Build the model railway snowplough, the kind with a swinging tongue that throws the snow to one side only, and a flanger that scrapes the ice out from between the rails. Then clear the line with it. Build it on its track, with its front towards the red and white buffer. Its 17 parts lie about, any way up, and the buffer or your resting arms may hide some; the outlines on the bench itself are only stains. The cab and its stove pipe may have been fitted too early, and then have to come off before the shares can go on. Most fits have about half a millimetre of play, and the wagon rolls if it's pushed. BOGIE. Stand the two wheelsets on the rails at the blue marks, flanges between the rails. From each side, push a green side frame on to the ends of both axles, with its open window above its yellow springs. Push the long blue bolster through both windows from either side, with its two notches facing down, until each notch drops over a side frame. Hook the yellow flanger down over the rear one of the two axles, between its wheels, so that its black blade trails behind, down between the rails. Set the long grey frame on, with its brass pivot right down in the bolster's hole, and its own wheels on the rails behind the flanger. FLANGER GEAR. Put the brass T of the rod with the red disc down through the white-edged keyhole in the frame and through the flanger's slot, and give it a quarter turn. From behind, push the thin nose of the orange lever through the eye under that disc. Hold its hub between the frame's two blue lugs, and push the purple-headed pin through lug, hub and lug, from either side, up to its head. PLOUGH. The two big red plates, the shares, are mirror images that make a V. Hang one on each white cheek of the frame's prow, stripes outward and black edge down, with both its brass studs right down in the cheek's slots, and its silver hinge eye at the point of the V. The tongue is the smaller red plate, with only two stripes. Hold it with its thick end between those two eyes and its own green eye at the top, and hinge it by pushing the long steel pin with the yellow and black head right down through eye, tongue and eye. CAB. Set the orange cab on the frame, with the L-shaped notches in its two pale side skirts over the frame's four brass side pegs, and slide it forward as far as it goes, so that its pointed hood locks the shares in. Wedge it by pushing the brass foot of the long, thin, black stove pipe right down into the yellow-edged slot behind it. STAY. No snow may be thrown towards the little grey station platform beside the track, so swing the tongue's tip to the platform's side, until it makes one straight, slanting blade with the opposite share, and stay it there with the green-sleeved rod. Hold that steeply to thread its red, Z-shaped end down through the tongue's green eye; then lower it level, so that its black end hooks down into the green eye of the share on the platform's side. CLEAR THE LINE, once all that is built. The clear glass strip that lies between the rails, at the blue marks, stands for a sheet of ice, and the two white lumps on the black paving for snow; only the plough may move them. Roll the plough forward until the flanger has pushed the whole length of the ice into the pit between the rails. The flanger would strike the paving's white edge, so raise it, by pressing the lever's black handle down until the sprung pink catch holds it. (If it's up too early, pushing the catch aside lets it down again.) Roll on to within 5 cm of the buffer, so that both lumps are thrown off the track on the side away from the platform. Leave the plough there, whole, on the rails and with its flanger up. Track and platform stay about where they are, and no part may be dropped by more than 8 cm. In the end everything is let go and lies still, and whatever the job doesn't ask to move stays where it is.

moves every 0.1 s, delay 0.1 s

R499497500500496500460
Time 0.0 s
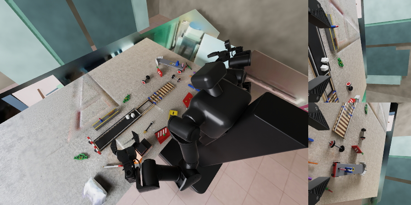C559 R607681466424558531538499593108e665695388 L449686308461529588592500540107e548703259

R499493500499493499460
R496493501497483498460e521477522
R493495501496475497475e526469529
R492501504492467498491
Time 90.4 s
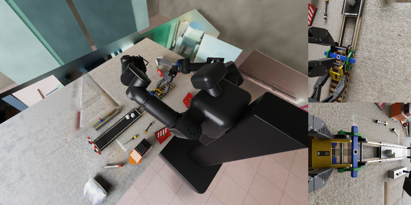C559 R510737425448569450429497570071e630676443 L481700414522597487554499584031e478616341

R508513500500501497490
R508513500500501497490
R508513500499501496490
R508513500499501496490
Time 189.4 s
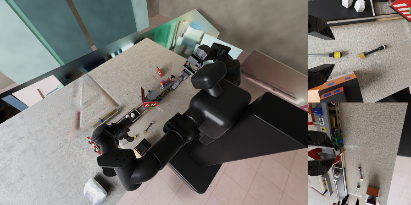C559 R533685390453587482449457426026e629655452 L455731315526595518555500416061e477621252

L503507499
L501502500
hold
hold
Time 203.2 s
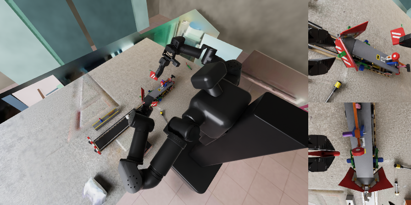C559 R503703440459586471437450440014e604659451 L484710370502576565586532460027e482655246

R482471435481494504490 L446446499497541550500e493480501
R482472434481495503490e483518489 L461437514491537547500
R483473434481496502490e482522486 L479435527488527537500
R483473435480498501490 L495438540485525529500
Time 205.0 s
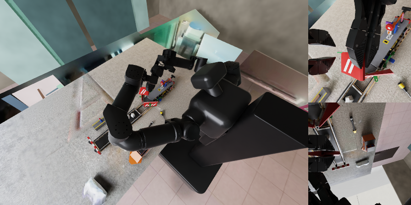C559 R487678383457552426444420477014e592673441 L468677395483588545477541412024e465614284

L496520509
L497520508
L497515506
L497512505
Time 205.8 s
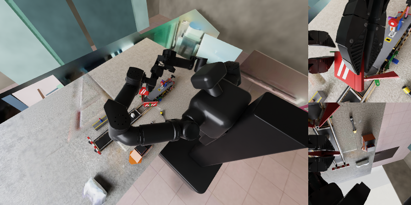C559 R487678383457552426444420477014e592673441 L467687400483588545477541412021e464615290

hold
L500500500501500500479
L500501501501500500479
L500501500500499500487
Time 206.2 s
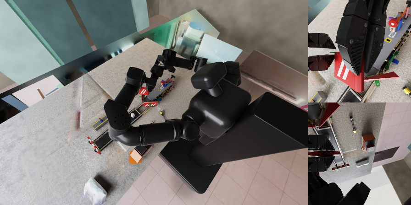C559 R487678383457552426444420477014e592673441 L467687400483587546477541412008e464615290

hold
hold
hold
hold
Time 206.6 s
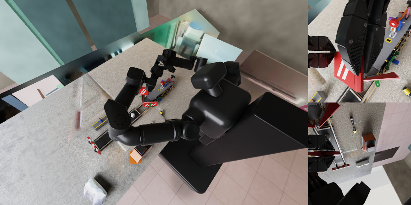C559 R487678383457552426444420477014e592673441 L467687400483587545478541412003e464615290

R501499500500500500530
R501499500500500500530
R503497505500500500524
R504495510500500500510
R509489519
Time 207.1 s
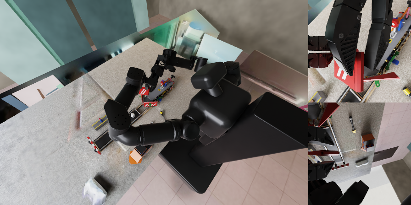C559 R488677383458551425445420477041e593673441 L467687400483587545478541412003e464615290

R513484526
R516479527 L496498500504499500498
R517477523 L492497500507498501498
R529488504501499491500 L479506499516494503498
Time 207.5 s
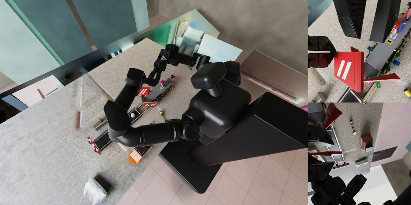C559 R494670392458551425444420477043e597670444 L465686400482586548478544413003e464618287

R540501487500498483500e521497507 L469514499525491504498
R541528474506497483500e520504503 L461531486528484501498
R537548469510497484500 L455539480530478499498
R535559468517499488500 L456544469529472496498
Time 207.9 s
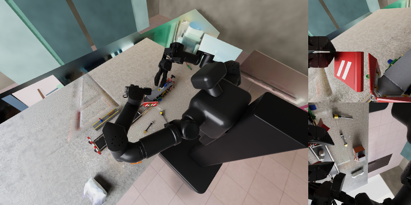C559 R508675386471562427430435472043e604668447 L449691400466559573489575434003e465631272

R532561471523501492500 L459543463526470495498
R521534482514500496500 L478529475514482497498
R515538486514502496500 L490522482512486500498
R506531496511504497500 L494507492511490501498
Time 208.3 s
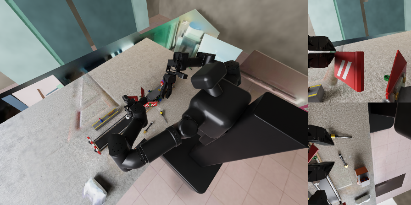C559 R518695377478581446422451460043e608669447 L434704388441536572511592463003e466643266

R513539487513502496500 L496517487511490500498
R506529495511503497500 L492507491511491501498
R506538490508501495500 L500523491511491501498
R498529500506502497500 L502514497511494503498
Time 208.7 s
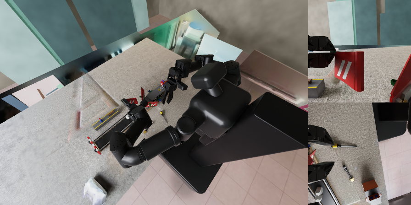C559 R520709374479590461418462456043e606671446 L432709384431524568514597481003e465649271

R502541495506502493500 L507529493512493502498
R494547502507503495500 L507533494512493503498
R495547500504501495500 L513546497506496500498
R495532503502501497500 L508532499503498500498
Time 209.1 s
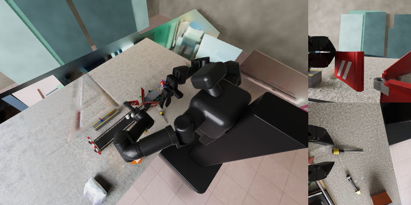C559 R518726374484594470415471456043e602675443 L435721382424510564511599498003e465659277

R496520502 L505520499
R498509501 L500506500
R500503501
hold
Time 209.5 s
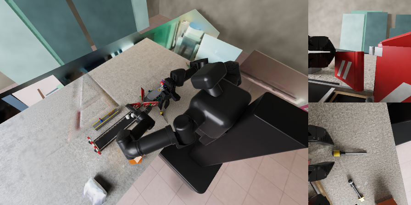C559 R517733375485595471414473457043e601677442 L437728382423509564512599499003e466665281

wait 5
R499506499
R499510497
R498518494501499499500
R496524492
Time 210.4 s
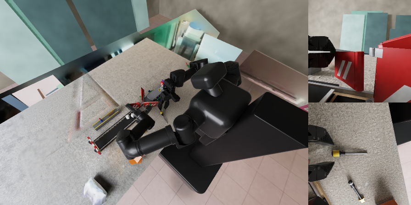C559 R516736375485595472414474456043e601678441 L437728382423509564512599500003e466665281

R498522492
R499518494
R499513495
R499511496
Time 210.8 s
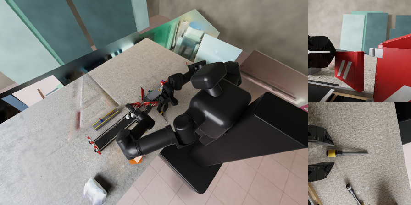C559 R515744372486595472414474456043e599680438 L437728382423509564512599500003e466665281

R500506497
R500502499
hold
hold
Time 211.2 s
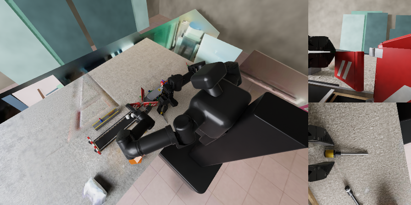C559 R515746372486595472414475456043e598681438 L437728382423509564512599500003e466665281

R500500499499499501460
R500500499499499501460
R501501501500500499468
R500500501500500499479
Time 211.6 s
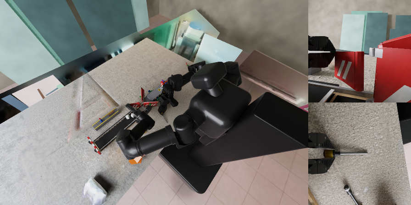C559 R514746371486595471415474455021e599681438 L437728382423509564512599500003e466665281

R500500501500500500479
R500500501500500500479
hold
R500495500
R500489500
R499474500500500501490
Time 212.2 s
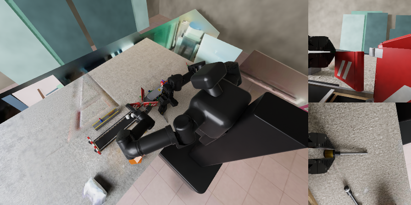C559 R515745371487595471414475455021e598681438 L437728382423509564512599500003e466665281

R498463500500500502490
R492448499501498509490
R489438499501497515490
R482433500502495527490
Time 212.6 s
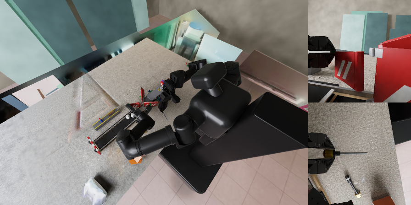C559 R514729371480594472417469454021e599677441 L437728382423509564512599500003e466665281

R477432501504492537490e529494511
R478439503507489542490e539496510
R477447505508488545490
R478457511512486543490
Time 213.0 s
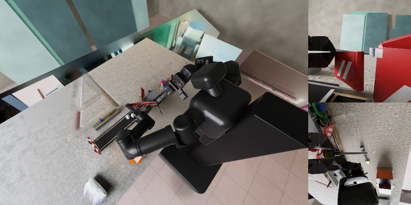C559 R503701372435571473453435441021e610673445 L437728382423509564512599500003e466665281

R478464516516485541490
R473471521522485537490
R470477524528486534490
R461487522534489526490e482502499
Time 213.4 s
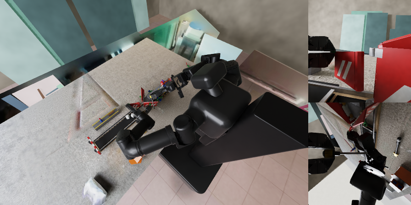C559 R491685378410530468511444418021e620670448 L437728382423509564512599500003e466665281

R455500519538493518490e465503498
R459506508530496511490
R469519502522500504490
R484520497511501501490
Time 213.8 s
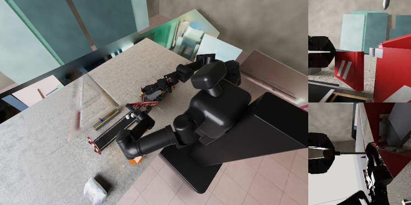C559 R475687386407524473526493404021e611670447 L437728382423509564512599500003e466665281

R494513496503500500490
R498506498
R499502497
R500499497
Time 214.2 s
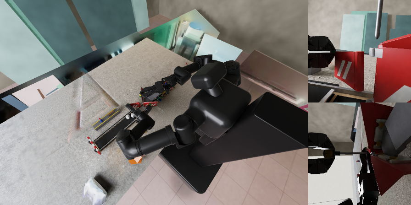C559 R472692386407526476525500403021e606671446 L437728382423509564512599500003e466665281

R500499497
R500499497
R500499497
R500499497
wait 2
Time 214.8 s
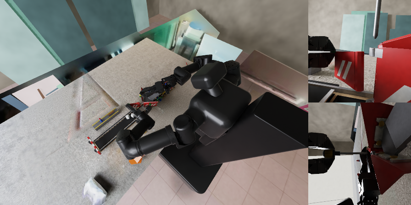C559 R472692385407526475525499403021e606671446 L437728382423509564512599500003e466665281

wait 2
R500502500
R500505500
R500507500
R500508500
R500507500
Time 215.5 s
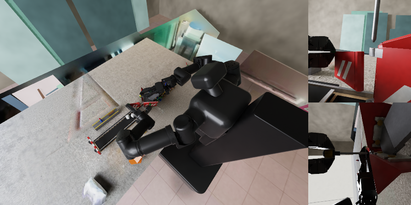C559 R472694385407525475526499403021e607672446 L437728382423509564512599500003e466665281

R500508500
R500508501
R500508501
R501506500
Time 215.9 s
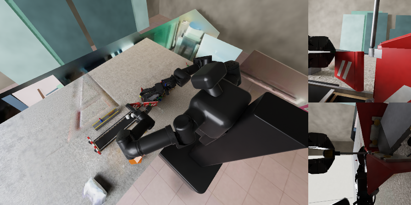C559 R472696385406525475526500403021e607673445 L437728382423509564512599500003e466665281

R501504500
R501503501
R500503501
R500502501
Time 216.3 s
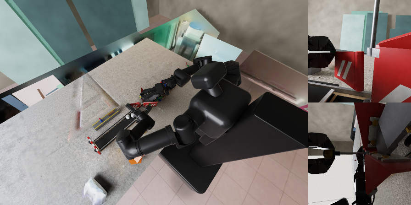C559 R472697385406525475526499403021e607673445 L437728382423509564512599500003e466665281

hold
hold
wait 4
L502500499
L504500498
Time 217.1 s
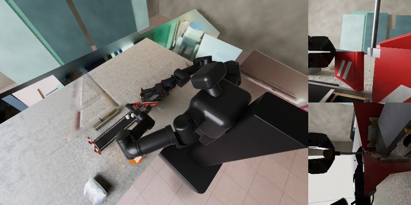C559 R472697385407526475526499403021e607673445 L437728382423509564511599500003e466665281

L506501498
L505501498
L506501499
L507501500
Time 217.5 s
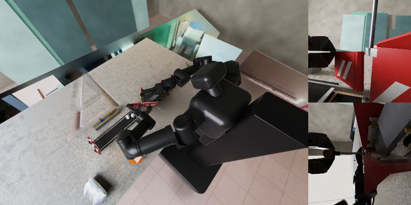C559 R472697385407526475526499403021e607673445 L438728381423509564511599500003e466665281

L506502500500501501498
L504502500500501502498
L503501500499500503498
L503498500499500504498
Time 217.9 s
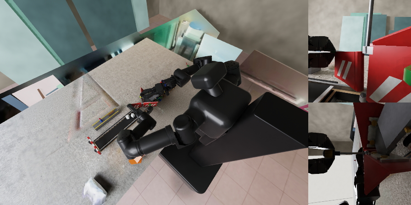C559 R472697385407526475526499403021e607673445 L440727381423507564509600500003e466666281

L503497500499500504498
L503497500499500504498
L504497501500500503498
L503497500500500503498
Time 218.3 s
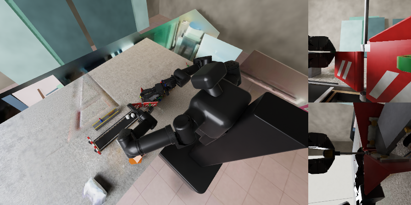C559 R472697385407526475526499403021e607673445 L441726382423503564503600500003e466668283

L504499500e504508497
L506500500e505509496
L506502499
L505500500
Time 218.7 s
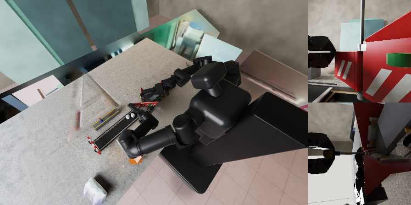C559 R472697385407526475526499403021e607673445 L443725382423501564501600500003e467670282

L504500500
L503500501
L501501500
hold
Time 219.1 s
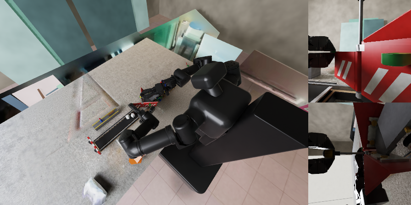C559 R472697385407526475526499403021e607674445 L444725382423501564501600500003e468670282

hold
R500503500
R500506500 L501501501
R501509499
R501511499
R500511499
R500511499
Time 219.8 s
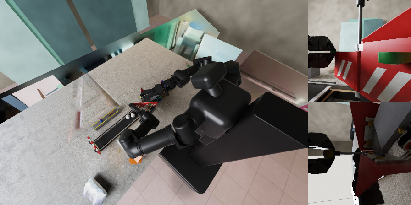C559 R472700385407525475526500403021e607675444 L444725382423501564501600500003e468671283

R500511499 Le503505496
R501511499 Le503505496
R501511499
R501511499
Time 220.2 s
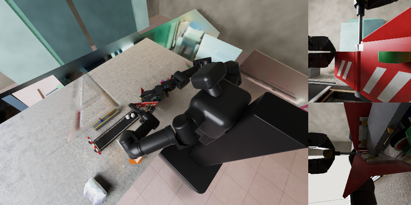C559 R472704385407525475526500403021e608676443 L444725382423501564501600500003e468672282

R501512499
R501512499
R500511499
R500511499
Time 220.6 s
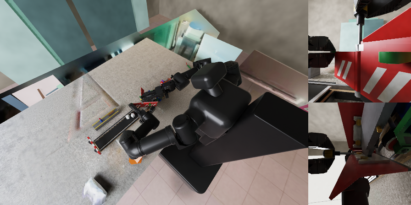C559 R472707385406525475526500403021e608677443 L444725382423501564501600500003e468672282

R501512499
R501512499
R501512499
R501512499
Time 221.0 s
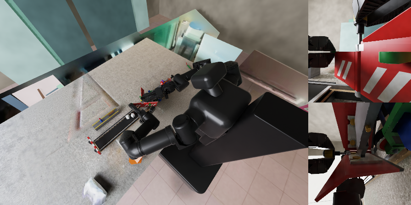C559 R472711385406525475526500403021e608679442 L444725382423501564501600500003e469672282

R501511499
R501510499 Le503504497
R501507499 Le503504497
R501504498
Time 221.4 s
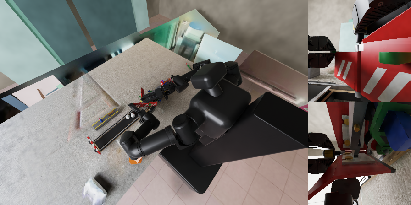C559 R472714385406525475525500403021e608680441 L444725382423501564501600500003e469672281

R501502498
R501502499
R501502499
R501502499
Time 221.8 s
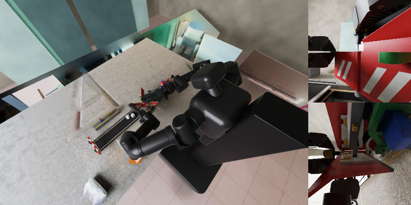C559 R472715385407525475525499403021e608680441 L444725382423501564501600500003e469673281

R501501499
R501501499
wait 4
R500501499500500500514 L500500499500500501515
R501501499500500500514 L500500499500500501515
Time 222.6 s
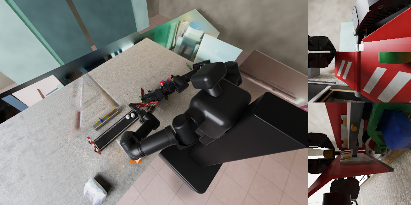C559 R472715385406525475525499403021e609680441 L444725382423501564501600500003e469673281

R500500500500500500511 L500500499500500500512
R499497502500500501505 L501500500500500500505
R499498502
R499498502
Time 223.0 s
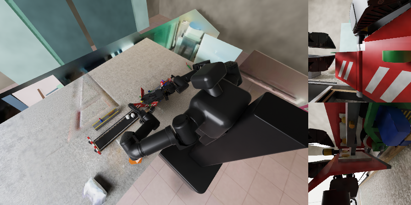C559 R473715384407525475526499403033e609681441 L444725382423501564500600500016e469673281

hold
hold
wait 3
R505499502 L504500497500500500540
R510497503 L508500493500500500540
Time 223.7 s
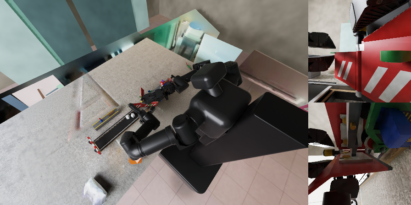C559 R473715385406525475526499403033e610680441 L444725382423500564500600500021e469673280

R520495504 L517501486500500500540
R528492506 L523500480500500500533
R524495506 L522491481499501499522
R516496504 L517480483499501500512
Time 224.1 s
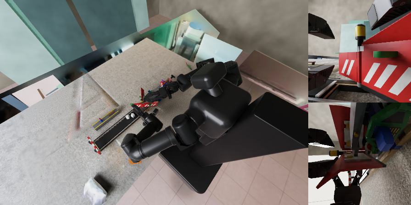C559 R481713387406525475526500403033e616678443 L452725376423500564500600499069e471673276

R508498501 L512458484501505503500e500478473
R503499500 L509445483501509505500e499461463
L505446480499510507500
L504452481499512508500
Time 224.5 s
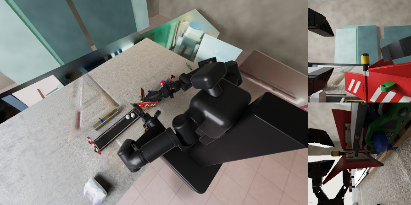C559 R484712388406525475526500403033e620676444 L456706369430495571493600500077e472662264

L501460479499513509500
L499462476498514510500e556457430
L495463467496517515500e572453434
L490461463496519520500
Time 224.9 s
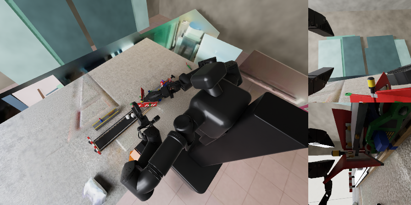C559 R484712388406525475526499403033e620676444 L458688361448487585479598503077e487644240

L486469452494525528500
L485479443491529534500
L484506437486528536500
L488522439484528536500
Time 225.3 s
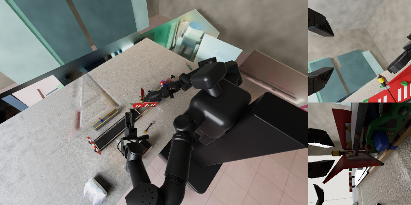C559 R484712388406525475526499403033e620676444 L457678342494483598443582511077e504631229

L494536441482526534500
L499540443482525534500
L507541445483526533500
L512540447483527533500
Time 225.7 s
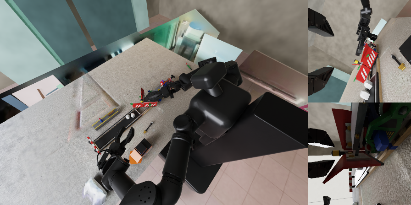C559 R484712388406525475526499403033e620676444 L458693317537517591416547526077e501629231

L518540449485527533500
L523538450486528534500
L526543459489524529500
L525545470493519524500
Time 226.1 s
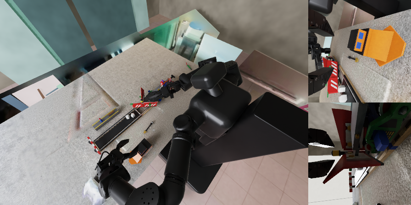C559 R484712388406525475526499403033e620676444 L466712295551559563418512555077e504628230

L520543484497511513500
L512537495500505506500
L506527500500502503500
L502516501
